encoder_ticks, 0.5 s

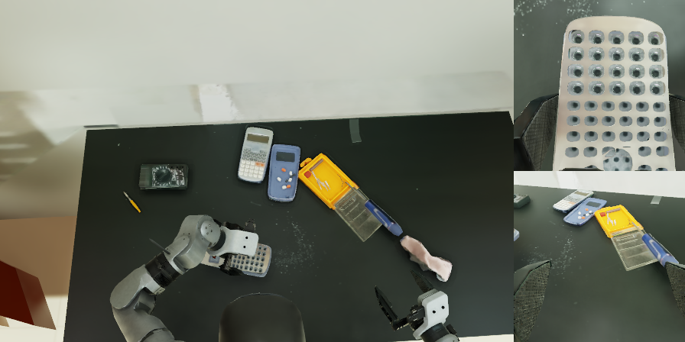R joints 23 -19 -68 -35 32 43 74, 162 -279 167, 88 38 -27, 37 -92 -9, 82. L joints -55 45 -45 -10 -6 38 -76, 247 26 69, -13 -54 -83, -97 24 0, 76. Camera 12 22 1060, 41 -3 -91, -3 -100 2
2312,1830,1275,1651,2407,2541,2888,82,1417,2554,1539,1936,1979,2484,1184,76

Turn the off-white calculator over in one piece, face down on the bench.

2312,1830,1275,1651,2407,2541,2888,82,1329,2554,1484,1898,1912,2490,1160,35
